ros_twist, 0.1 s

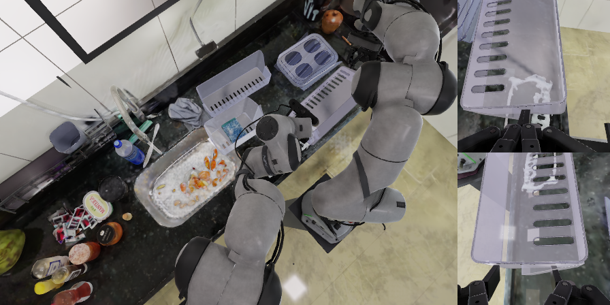R 300 -771 145, -35 45 -82, 92 0 -39, 66. L 281 -425 145, -13 -55 -83, -99 -1 16, 0. Camera 213 -3 1122, 18 -15 -97, -64 -77 0

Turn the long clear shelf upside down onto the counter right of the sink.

right_twist: {linear: {x: -0.001, y: -0.008, z: -0.116}, angular: {x: 0.03, y: -0.03, z: 0.01}}
right_gripper: {position: 0.066}
left_twist: {linear: {x: 0.002, y: -0.007, z: -0.109}, angular: {x: 0.01, y: -0.01, z: -0.03}}
left_gripper: {position: 0.000}
